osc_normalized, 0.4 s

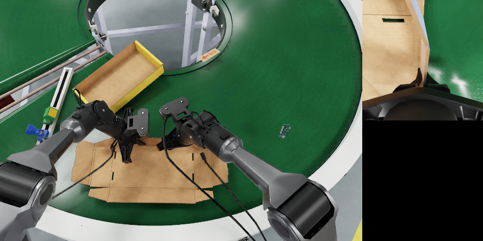R 361 -43 88, 34 18 -92, -47 88 0, 71. L 370 72 35, 5 -48 -88, 100 1 6, 3. Camera -2 2 850, 48 -6 -88, -2 -100 5

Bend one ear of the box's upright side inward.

[-0.017, -0.005, -0.059, -0.013, 0.050, -0.002, -0.70, -0.021, 0.160, -0.013, 0.011, 0.015, 0.080, 1.00]
